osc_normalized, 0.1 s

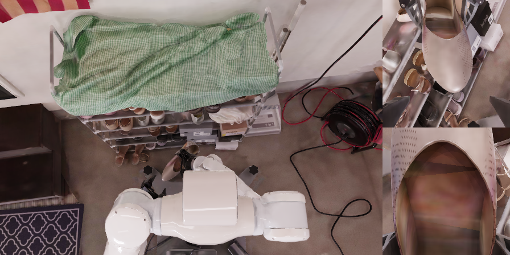R 296 84 -87, 33 48 -81, 59 57 58, 64. L 164 187 -54, 73 -27 -63, -66 -49 -56, 87. Camera -39 48 1362, 32 0 -95, 0 -100 1

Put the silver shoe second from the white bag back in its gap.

[-0.003, -0.001, -0.003, 0.000, 0.000, 0.000, 0.43, 0.058, -0.040, -0.038, 0.003, -0.010, 0.012, -1.00]
